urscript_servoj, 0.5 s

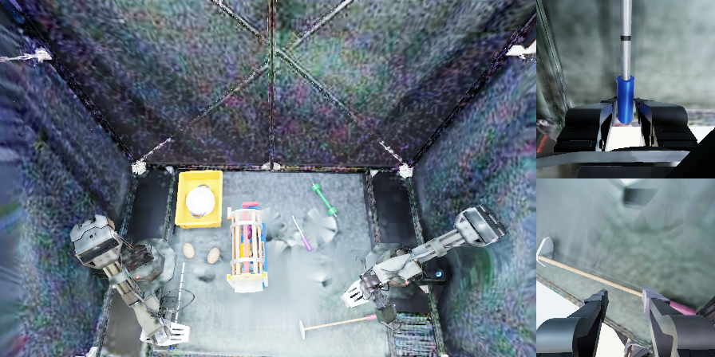R joints 24 -33 53 10 55 -99, -117 -275 117, -24 17 -95, 46 -85 -27, 32. L joints -58 -4 47 -6 39 -144, -261 329 33, -17 -1 -99, 1 -100 1, 18. Camera -225 -6 1236, 45 2 -89, 2 -100 -1
servoj([0.4239, -0.5807, 0.9225, 0.1788, 0.9610, -1.7307]) # right
rq_move(128) # right
servoj([-1.0129, -0.0785, 0.8175, -0.1083, 0.6762, -2.5199]) # left
rq_move(185) # left

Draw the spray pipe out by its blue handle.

servoj([0.4767, -0.5624, 0.9306, 0.2268, 1.0202, -2.0938]) # right
rq_move(129) # right
servoj([-1.0218, -0.0726, 0.8171, -0.1089, 0.6763, -2.5249]) # left
rq_move(255) # left
